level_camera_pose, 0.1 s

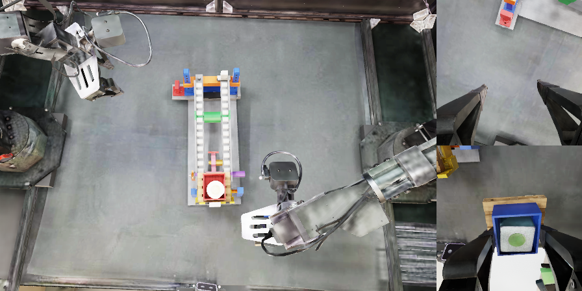R 121 666 26, -2 100 2, 100 2 4, 48. L -213 610 334, 38 91 15, 39 -1 -92, 61. Camera 784, 1 96 29, 100 -1 0
R530666256498600502600502504048 L447652334538591515539499408061

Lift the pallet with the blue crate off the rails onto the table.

R538675253500600501600500503003 L447652334538591515539499408062
